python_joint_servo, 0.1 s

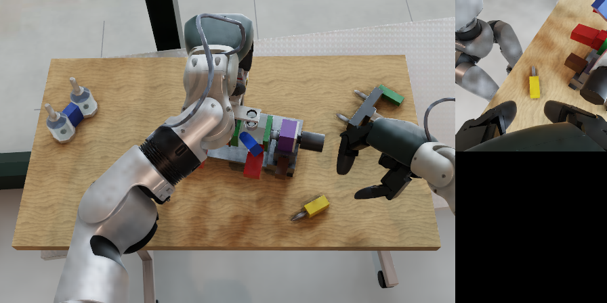R joints -46 -73 57 2 22 2 13, 292 -147 149, -34 63 -70, 89 46 -3, 31, tips -26 59 124, -25 97 122, -53 37 50. L joints -79 15 -49 31 36 47 -33, 414 5 227, 0 -28 -96, 97 -24 7, 20, tips 17 67 118, 20 95 116, 49 35 46. Camera 1 3 803, 46 3 -89, 1 -100 -3
right.servo_j([-0.804, -1.266, 0.992, 0.033, 0.390, 0.039, 0.232])
right.gripper.move(0.031)
right.move_thumb(-0.026, 0.059, 0.124)
right.move_index(-0.025, 0.097, 0.122)
right.move_middle(-0.053, 0.037, 0.050)
left.servo_j([-1.372, 0.267, -0.852, 0.548, 0.621, 0.815, -0.583])
left.gripper.move(0.020)
left.move_thumb(0.017, 0.067, 0.118)
left.move_index(0.020, 0.095, 0.116)
left.move_middle(0.049, 0.035, 0.046)

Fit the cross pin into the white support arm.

right.servo_j([-0.760, -1.171, 1.039, 0.045, 0.306, 0.029, 0.123])
right.gripper.move(0.027)
right.move_thumb(-0.027, 0.058, 0.124)
left.gripper.move(0.000)
left.move_thumb(0.017, 0.066, 0.118)
left.move_index(0.020, 0.096, 0.116)
